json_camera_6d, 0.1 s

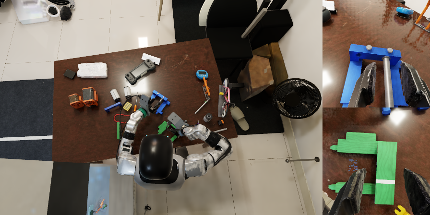R 85 104 1022, -38 -11 92, 73 -65 22, 53. L -28 -36 1065, 65 -56 51, 75 55 -36, 37. Camera 1078, -1 -31 -95
{"right": {"position": [0.085, 0.104, 1.022], "rotation": [-0.577, -0.748, -0.329, 0.725, -0.654, 0.215], "gripper": 0.053}, "left": {"position": [-0.028, -0.036, 1.065], "rotation": [0.078, -0.622, -0.779, 0.753, 0.549, -0.363], "gripper": 0.037}}

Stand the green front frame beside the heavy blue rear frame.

{"right": {"position": [0.087, 0.098, 1.020], "rotation": [-0.569, -0.750, -0.337, 0.733, -0.648, 0.205], "gripper": 0.052}, "left": {"position": [-0.024, -0.032, 1.069], "rotation": [0.208, -0.673, -0.710, 0.800, 0.534, -0.272], "gripper": 0.035}}
